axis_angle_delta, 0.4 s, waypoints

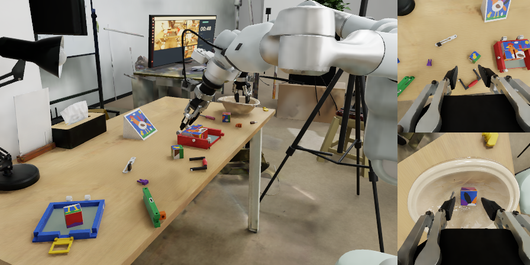R 617 -475 48, -4 -9 -100, -91 42 0, 63. L 590 199 142, 52 -6 -85, -4 -100 5, 46. Camera 121 1120 484, 40 -86 -33, -91 -42 0

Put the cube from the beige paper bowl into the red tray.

right position: -0.1 0.0 -0.3; rotation: 0.61 0.74 -0.28 0.6; gripper: 2.7
left position: 0.0 0.0 0.0; rotation: 0.72 0.28 0.63 0.1; gripper: 4.7
